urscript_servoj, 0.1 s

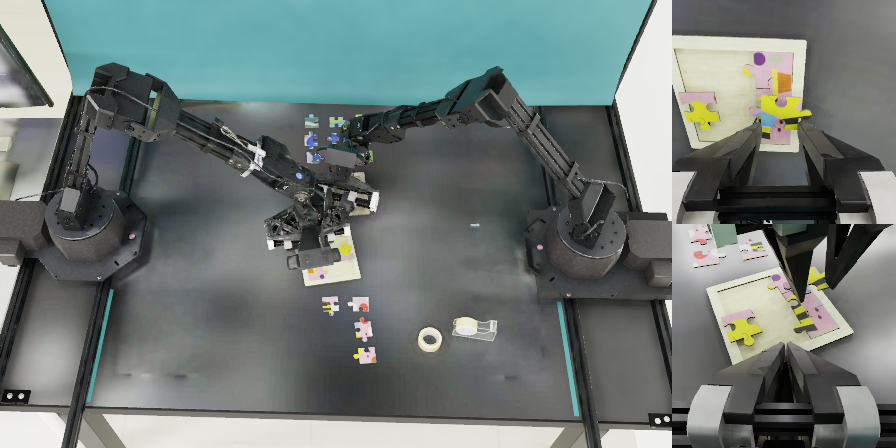R joints -28 50 -6 -117 -84 45, 41 10 15, -89 21 -41, 23 97 1, 0. L joints -3 23 14 1 52 74, -13 48 33, 1 -2 -100, -23 97 -3, 27. Camera -773 -23 1254, 56 1 -83, 3 -100 0
servoj([-0.4914, 0.8641, -0.1121, -2.0394, -1.4583, 0.7836]) # right
rq_move(255) # right
servoj([-0.0462, 0.4006, 0.2436, 0.0130, 0.9048, 1.2862]) # left
rq_move(142) # left

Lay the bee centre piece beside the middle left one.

servoj([-0.4949, 0.8710, -0.1055, -2.0575, -1.4416, 0.7906]) # right
servoj([-0.1430, 0.4440, 0.1055, 0.0079, 1.0360, 1.2255]) # left
rq_move(255) # left
